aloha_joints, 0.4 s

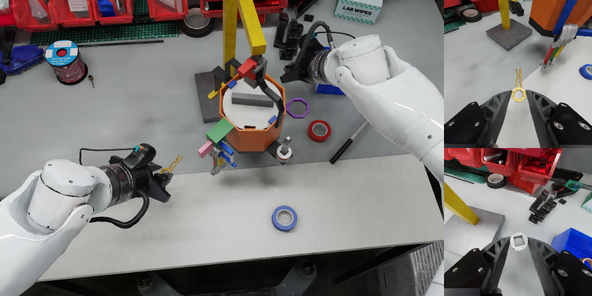R joints 12 -51 -14 -66 102 47 -4, 695 -178 110, 60 23 -76, 36 -93 1, 26. L joints -33 -10 27 -123 -102 54 2, 431 153 102, 45 -41 -79, -65 -76 2, 24. Camera 94 51 899, 44 -4 -90, -8 -100 0
[-0.583, -0.181, 0.467, -2.151, -1.782, 0.936, 0.035, 0.32, 0.201, -0.889, -0.241, -1.150, 1.787, 0.822, -0.068, 0.34]

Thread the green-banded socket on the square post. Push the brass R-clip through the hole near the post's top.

[-0.895, -0.170, 0.527, -2.129, -1.473, 1.045, -0.575, 0.00, 0.387, -0.671, -0.218, -1.502, 1.958, 0.912, -0.273, 0.00]
